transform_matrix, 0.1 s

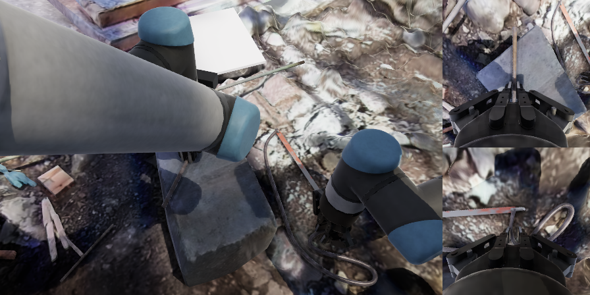R 297 -184 16, 11 -1 -99, -99 -5 -11, 17. L 476 63 154, 7 -6 -100, -59 -81 1, 9. Camera -18 139 682, 67 -20 -72, -29 -96 0
right matrix: 0.049 -0.992 0.113 0.297 -0.999 -0.050 -0.006 -0.184 0.012 -0.113 -0.994 0.016; gripper: 0.017
left matrix: 0.808 -0.585 0.066 0.476 -0.582 -0.811 -0.059 0.063 0.088 0.009 -0.996 0.154; gripper: 0.009

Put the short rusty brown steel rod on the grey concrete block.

right matrix: 0.051 -0.992 0.113 0.297 -0.999 -0.052 -0.006 -0.184 0.012 -0.113 -0.994 0.016; gripper: 0.006
left matrix: 0.809 -0.584 0.067 0.476 -0.581 -0.812 -0.060 0.063 0.089 0.010 -0.996 0.157; gripper: 0.028
